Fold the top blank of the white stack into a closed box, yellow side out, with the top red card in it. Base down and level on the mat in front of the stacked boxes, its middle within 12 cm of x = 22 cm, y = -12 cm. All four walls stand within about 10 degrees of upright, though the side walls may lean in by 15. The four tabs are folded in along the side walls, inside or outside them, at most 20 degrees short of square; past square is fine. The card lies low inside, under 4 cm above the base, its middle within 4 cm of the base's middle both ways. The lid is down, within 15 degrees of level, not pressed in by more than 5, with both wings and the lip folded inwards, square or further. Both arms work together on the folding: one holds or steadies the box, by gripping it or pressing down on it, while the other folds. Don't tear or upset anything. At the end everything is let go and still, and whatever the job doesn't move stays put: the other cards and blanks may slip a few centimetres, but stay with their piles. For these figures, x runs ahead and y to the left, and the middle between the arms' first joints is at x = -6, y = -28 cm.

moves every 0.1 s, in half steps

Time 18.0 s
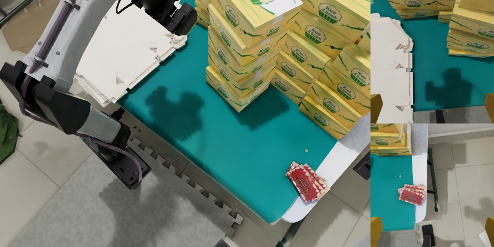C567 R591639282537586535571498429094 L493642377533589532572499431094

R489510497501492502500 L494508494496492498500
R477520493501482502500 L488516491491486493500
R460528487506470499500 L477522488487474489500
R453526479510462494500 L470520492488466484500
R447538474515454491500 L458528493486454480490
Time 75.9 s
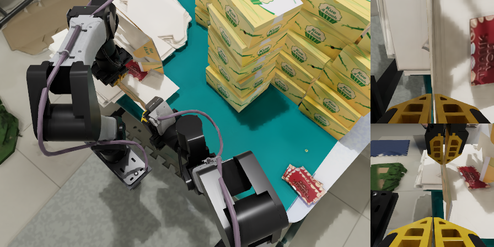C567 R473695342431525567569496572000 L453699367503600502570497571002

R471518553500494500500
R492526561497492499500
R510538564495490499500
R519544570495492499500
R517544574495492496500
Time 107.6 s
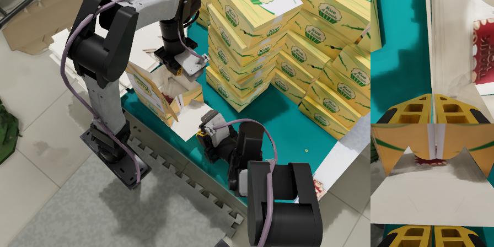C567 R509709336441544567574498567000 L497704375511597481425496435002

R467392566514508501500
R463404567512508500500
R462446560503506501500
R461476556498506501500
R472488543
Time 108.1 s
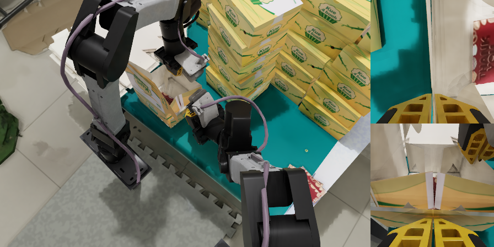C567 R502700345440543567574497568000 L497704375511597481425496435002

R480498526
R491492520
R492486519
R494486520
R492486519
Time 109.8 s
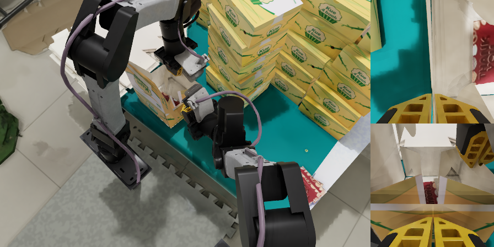C567 R500700348442544568576498565000 L497704375511597481425496435002

R516478457502494499500
R522458443507492500500
R534446428507494500500
R542442419507496500500
R536448420
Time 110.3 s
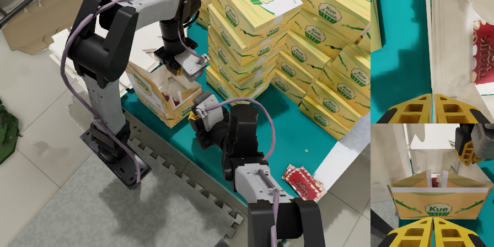C567 R506691338442543569576497565000 L497704375511597481425496435002

R526456426503496501500
R498468434497494502500
R476476437495494503500
R453450449500490504500
R435428458506488506500
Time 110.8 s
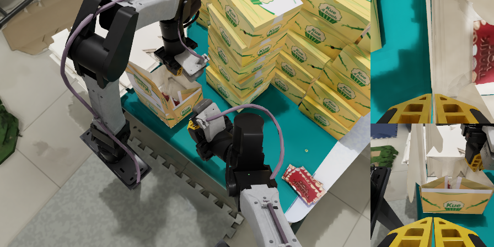C567 R502681328439543567573498568000 L497704375511597481425496435002

R441434468506490506500
R453442479506494506500
R465480496499496503500
R467508511494494501500
R477516532496490500500
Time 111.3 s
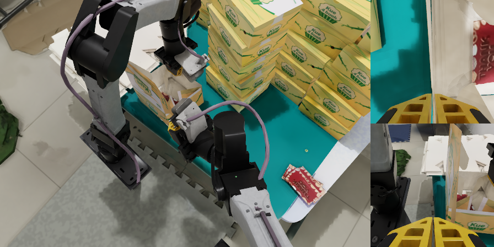C567 R492676326434542562568500573000 L497704375511597481425496435002

R485514549500484500500
R504500561505480504500
R522490568508478505500
R531494570505480504500
R526498566502482503500
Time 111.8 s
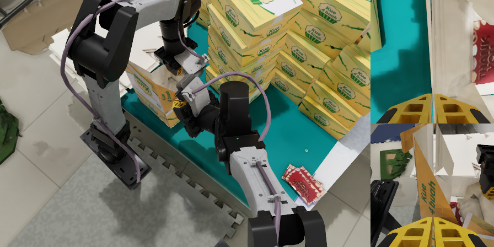C567 R494679342429543556563503577000 L497704375511597481425496435002

R499510557499486503500
R480514552497492502500
R460514538498492501500
R448512529501494502500
R454506516501494502500
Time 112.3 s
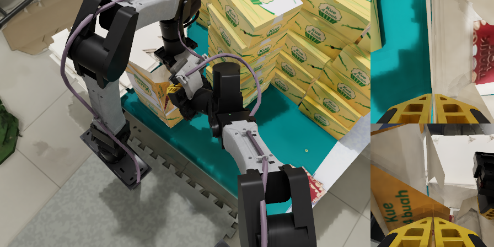C567 R489683352426543552559504581000 L497704375511597481425496435002

R468504512501496502500
R498498489
R518498468503496501500
R538488454502498499500
R553474445503500498500
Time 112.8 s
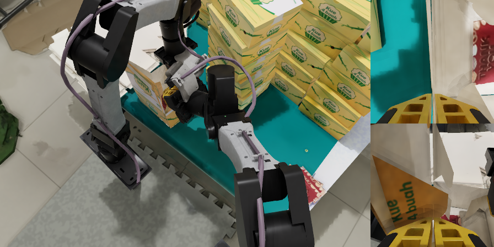C567 R488684350426544551559505581000 L497704375511597481425496435002

R569454435504508495500
R574452425503516493500 L498500501501498502500
R552460408498518497500 L491502496500492504500
R531470400493518500500 L485504490500488507500
R536494408484520512500 L480506494502480511500
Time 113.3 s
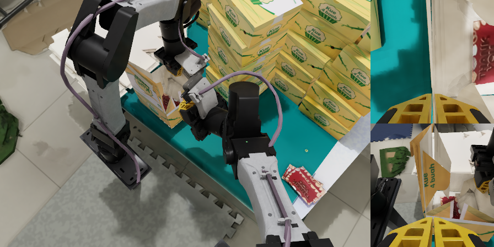C567 R498674335432545558566504575000 L497704375512597481426496432002

R550512423478522522500 L475506497503474512500
R564532443475524529500 L469508500504468514500
R564538452476522533500 L465508500506464517500
R545526462484516528500 L463510501505462520500
R527516467490508522500 L459512501505460520500
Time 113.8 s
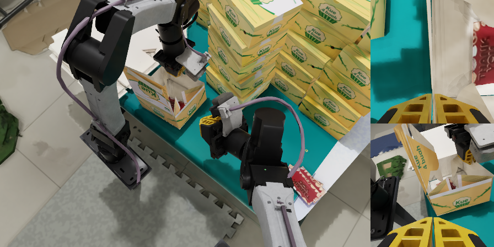C567 R510678327436542565576522561000 L496704375512598485439496421001

R511506475495502515500 L462514502506462522500
R505504478497500511500 L462516499507464524500
R500500484501498506500 L462522499506468529500
R499496491502496503500 L460528499505470532500
R498498489 L460534496505474535500
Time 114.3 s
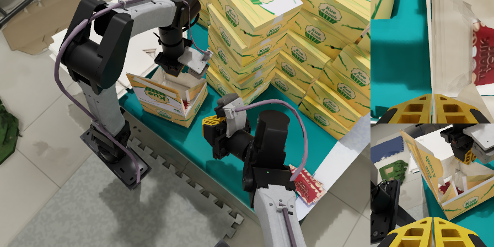C567 R511677327436540565576525560000 L495705376508599491455496411001

R498500489 L461540493503478536500
R498500489 L465528500503484528500
R498500489 L470518509504488523500
R498500489 L471516506501490518500
R498500489 L471516506501492518500
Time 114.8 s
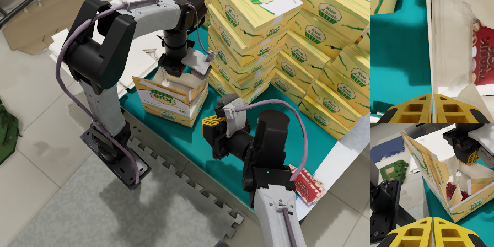C567 R511677327435540565576525560000 L496706376503600494460496408002

R501500490 L473516505500494516500
R502500492 L473516505500496516500
R502502492 L474516504500496516500
R500504493 L474516504500496516500
R501506495 L474516504499498514500
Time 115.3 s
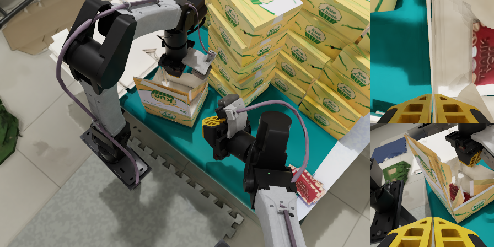C567 R511676326434538565575526561000 L495706376502600495462496408002

R501506497 L474514504499498514500
R501504497 L474514504499498514500
L474514504499498514500
L473514502499498514500
L474514504501498513500
L474514504501498513500
R496510509495506499500 L473514502499498514500
R491520517488512500500 L473514502499498514500
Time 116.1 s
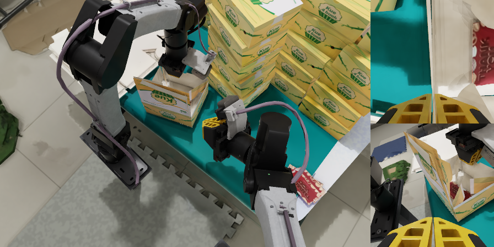C567 R511677326435539565575526561000 L495706376502600495462496408002

R470510532493514500500 L473514502501498513500
R448500545496512500500 L473514502501498513500
R431498548496510500500 L473514502499498514500
R427494553498508501500 L473514502499498514500
R444482566503510501500 L475514501501498513500
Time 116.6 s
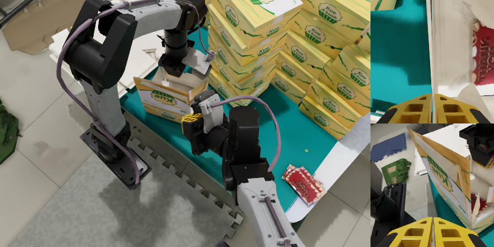C567 R498679331435541564575526561000 L495706376502600495462496408002

R463480574505510501500 L476514503501498513500
R494484583504512500500 L473514502499498514500
R512486586504510500500 L475514501498498513500
R516484572504510500500 L478514502500498512500
R514484559504508500500 L478514502500500512500
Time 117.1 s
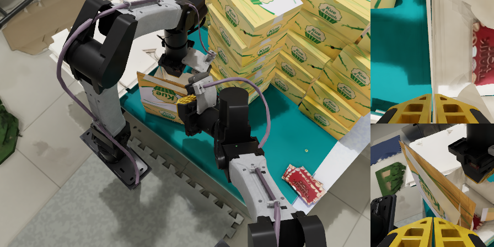C567 R497680341437542566577525558000 L495706377501600495462496408002

R507482543504506500500 L478514502500500512524
R503484533504506500500 L477514500500500512524
R502490520 L489490509503498505515
R500496512500506500500 L509458523510500494500
R500498512 L516434527512500488500
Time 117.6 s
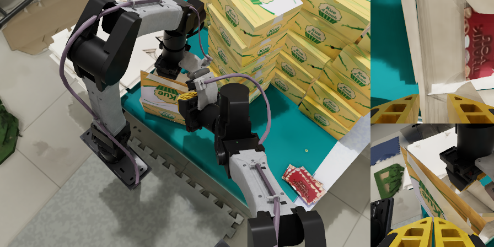C567 R497679344438541566578525557000 L490708376491599493463491408024

R500496512 L520414533516502484500
R500496512 L508404533516502484500
R500496512 L496400533519502484500
R507496526503506498500 L477408535519502484500
R512496539504508495500 L463416536519502481500
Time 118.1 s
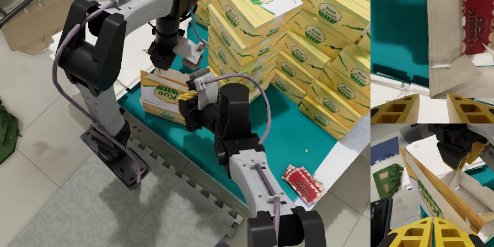C567 R497679344439542567579525557000 L486696379493600496466494406024

R519504559500512493500 L442414544521498480508
R523506573499514491500 L430408551524496478508
R523518577497514488500 L422396564530492477529
R520528576493514485500 L418388570535490477525
R513540569488512479500 L428400571530490477533
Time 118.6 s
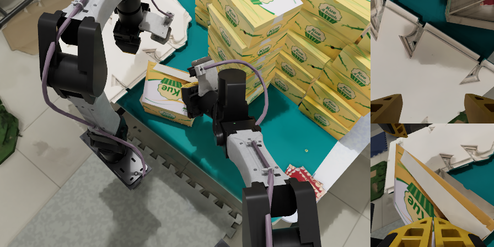C567 R500685355445550567583524550000 L465683390499600507480507402062

R509546565484512477500 L440416567524494478522
R502542557483512475500 L458430554519498481523
R498540550483510475500 L470440546517500482513
R493536539485508479500 L485452533515502486511
R494534532486506480500 L495456526515502486505
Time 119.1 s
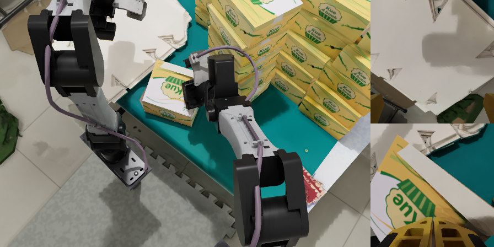C567 R501695361457568560589520541000 L453674398502599515489515402093

R496530524487504487500 L509464518512506488500
R494528520491504489500 L514470515512506488500
R493520516496502493500 L517474506510506489500
R493516511497502495500 L518478499508506490500
R496512505 L518478499508506490500
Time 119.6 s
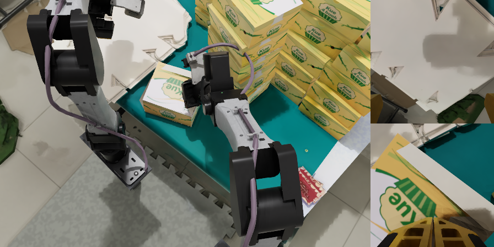C567 R502698362461572557590519539000 L452673399503599515490515402093

R497512499496500498500 L518478499508506490500
R497490507502500499500 L518478499508506490500
R495468515507500500500 L518478499508506490500
R496456516509500499500 L518478499508506490500
R494446517509498499500 L517478501508506490500
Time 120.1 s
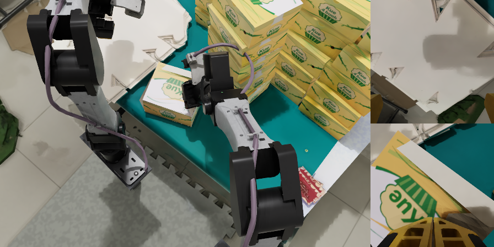C567 R502698361461574555590519538000 L453673399504599515489516402093

R503464493508494498514 L514478501508504493500
R510486470508492498508 L512480500507504496500
R519494442513486499519 L508484502505502497500
R527498428517482501514 L505490504
R541492412525478503535 L501494506
